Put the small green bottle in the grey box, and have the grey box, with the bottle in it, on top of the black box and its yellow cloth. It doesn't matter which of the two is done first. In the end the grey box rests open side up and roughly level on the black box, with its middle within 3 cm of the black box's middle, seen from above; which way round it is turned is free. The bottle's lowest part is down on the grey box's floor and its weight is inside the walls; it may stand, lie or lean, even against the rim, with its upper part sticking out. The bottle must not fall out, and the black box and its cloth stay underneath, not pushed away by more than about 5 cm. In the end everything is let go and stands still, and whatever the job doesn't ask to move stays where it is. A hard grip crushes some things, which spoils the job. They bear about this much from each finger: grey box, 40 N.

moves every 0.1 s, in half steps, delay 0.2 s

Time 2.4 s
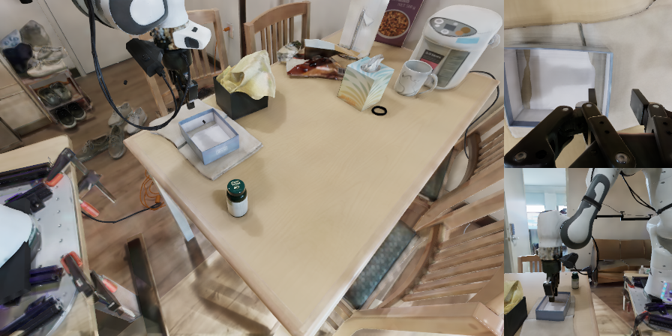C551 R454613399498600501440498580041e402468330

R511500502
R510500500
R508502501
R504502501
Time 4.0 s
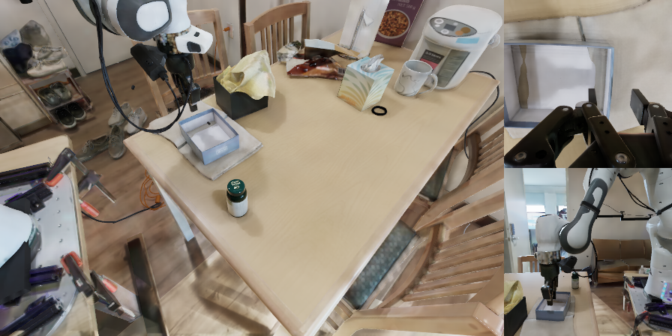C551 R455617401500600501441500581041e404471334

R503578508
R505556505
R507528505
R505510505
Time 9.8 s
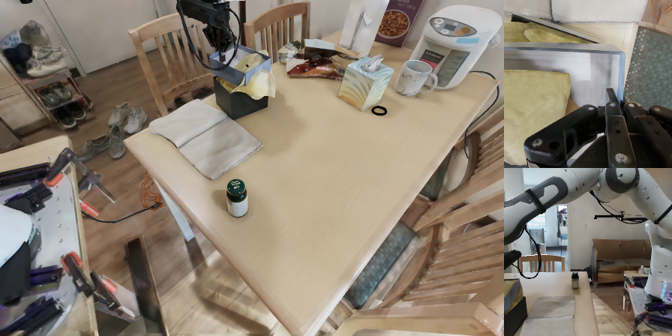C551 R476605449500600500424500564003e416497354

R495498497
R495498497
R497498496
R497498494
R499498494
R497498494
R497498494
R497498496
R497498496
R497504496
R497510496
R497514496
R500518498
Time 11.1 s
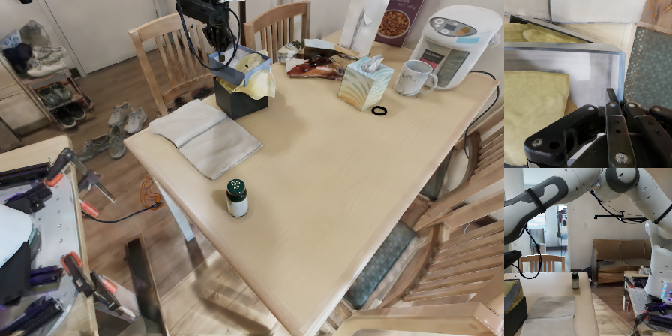C551 R476605449499600500424499565003e416497354

R502520502
R505520503
R507522507
R508526509
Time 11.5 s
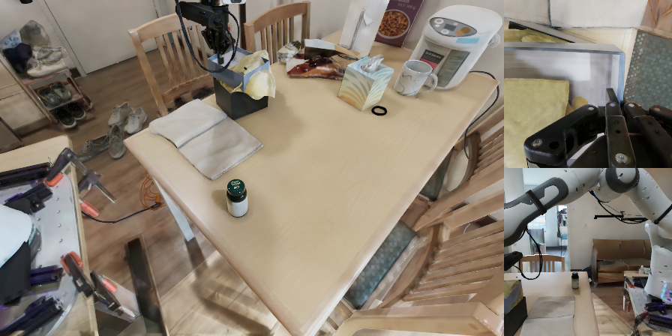C551 R475607448499600499424499564003e416497354

R510528510
R510532512
R512536512
R512536512
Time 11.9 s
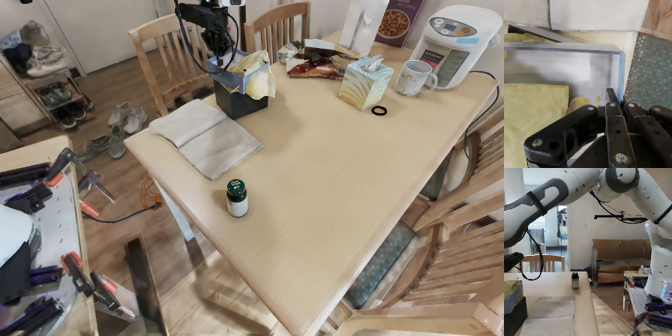C551 R474608448498600499424499564003e416497354

R512538512
R513542514
R513542514
R500500500500500500497
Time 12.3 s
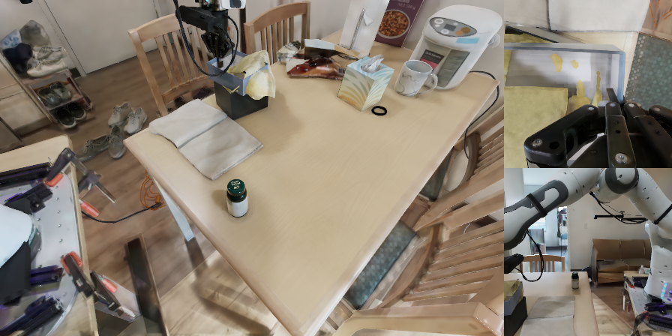C551 R474609447498600499424499564003e416498354

hold
hold
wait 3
R500502500500500500540
R500502500500500500540
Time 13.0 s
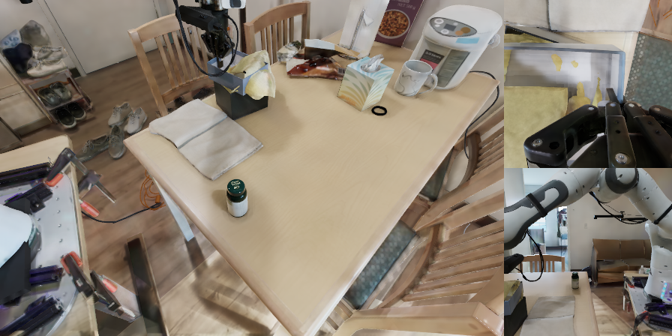C551 R474609447498600499424499564003e416498354

R500488500500500500540
R500472500500500500540
R502440498500500500540
R501412496500500500540
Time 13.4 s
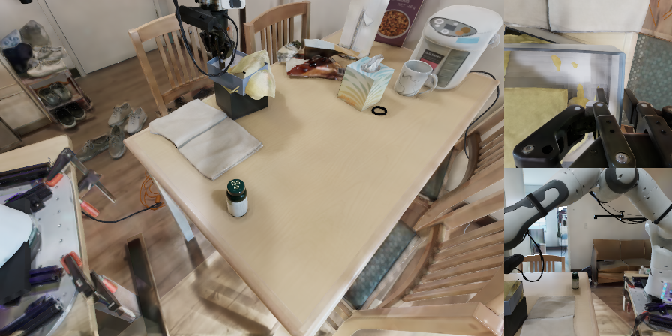C551 R474609447498600499424499564028e416497354

R507398456500500500540
R512394419500500500537
R517426365500500500528
R518458324500500500519
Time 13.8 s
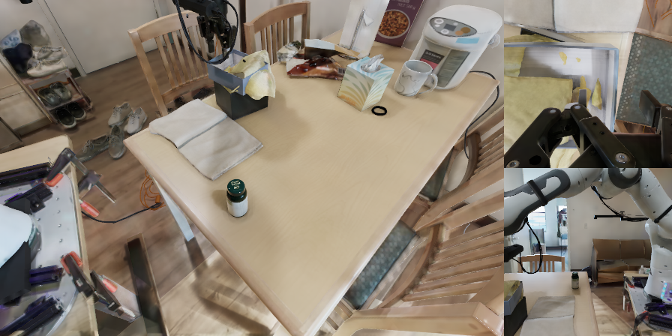C551 R475598446498600499424499565064e414492351

R516484302500500500510
R515496296
R514498299503498495500
R512496303505498493500
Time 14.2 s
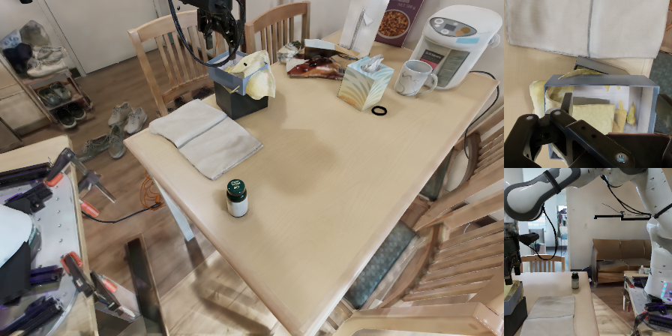C551 R479591422496600497424499565087e411478338

R513492307507498493500
R514490311507498493500
R516488312507498493500
R521486316507498493500
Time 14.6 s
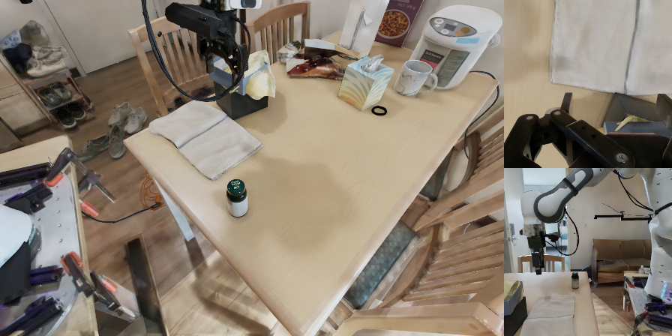C551 R483592391496600497424499565087e407468325

R523486319505498491500
R526486321505498491500
R528490325505498491500
R531494328507498491500
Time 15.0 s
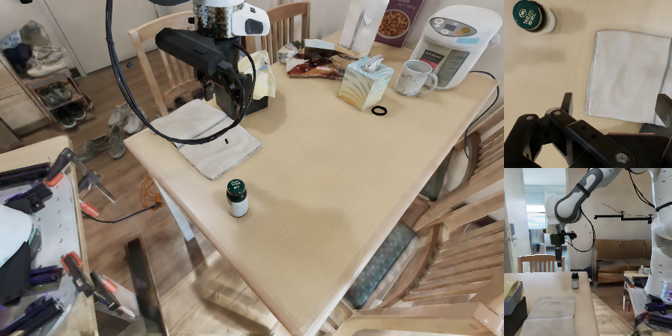C551 R485592365495600497424498565087e401462315

R529520355507498491500
R530546381505498491500
R526566426503498491500
R526578461503498491500
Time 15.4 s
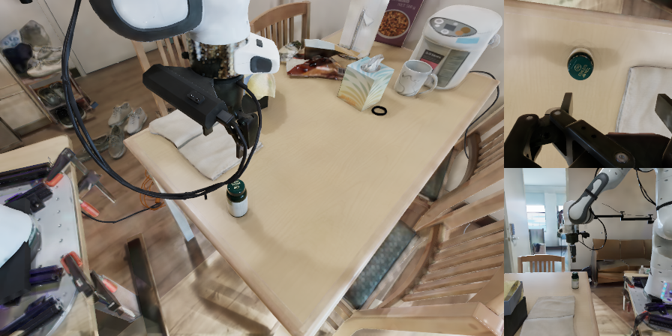C551 R487594334496600499424498565087e398460307

R529570491501498494500
R531560503501496494500
R534536506501496494500
R536516508501498492500
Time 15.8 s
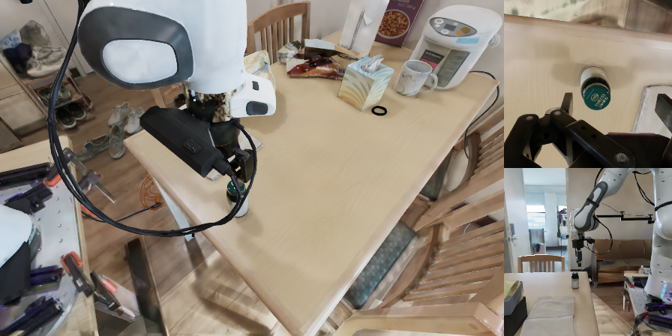C551 R486604325496600500424497565087e401461307

R536504510501498492500
R536498510501498492500
R536496510501498492500
R536496510501498492500
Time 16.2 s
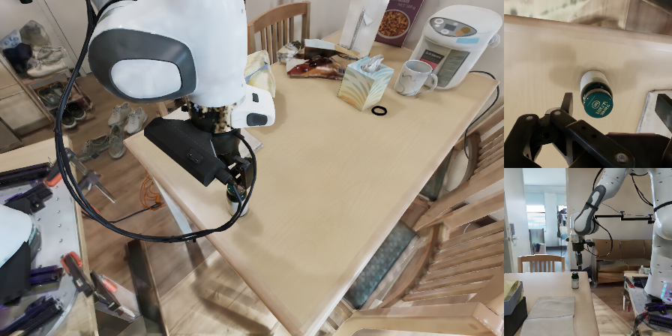C551 R486608325496600499424497565087e405462308

R530498509501498494500
R521502506
R513504504
R507504503
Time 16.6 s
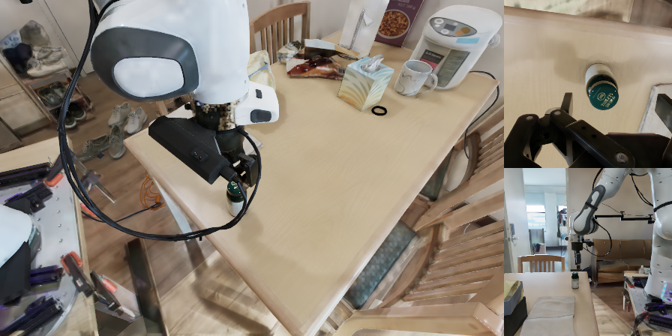C551 R489607326499600500424499565087e405463308

hold
hold
hold
hold
